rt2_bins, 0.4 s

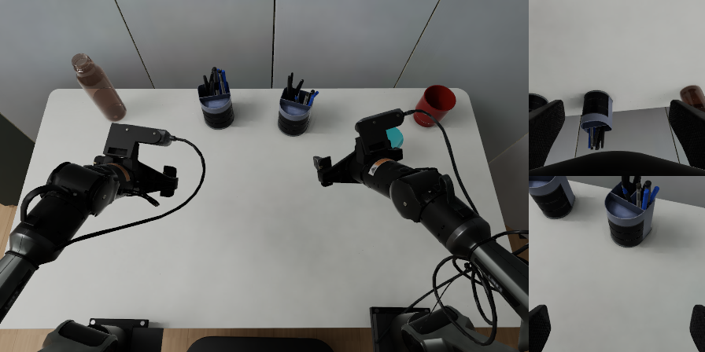R 329 -173 223, 64 28 -72, 31 -95 -9, 99. L 305 211 219, 48 -8 -87, 19 98 1, 98. Camera 11 -8 863, 40 -1 -92, -3 -100 0

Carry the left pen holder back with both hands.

0 122 118 133 126 128 124 2 120 133 132 127 125 126 3
